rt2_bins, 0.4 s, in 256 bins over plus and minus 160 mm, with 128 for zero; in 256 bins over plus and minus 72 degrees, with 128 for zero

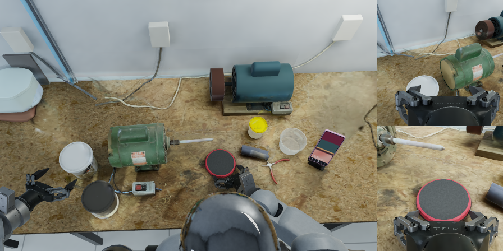R 397 -90 9, 68 30 -67, 40 -92 -1, 102. L 303 456 280, 74 -30 -60, -39 -92 -1, 102. Camera -41 46 1210, 48 0 -88, -3 -100 -2

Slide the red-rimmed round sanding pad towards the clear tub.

0 128 128 128 128 128 128 1 128 128 128 128 128 128 0
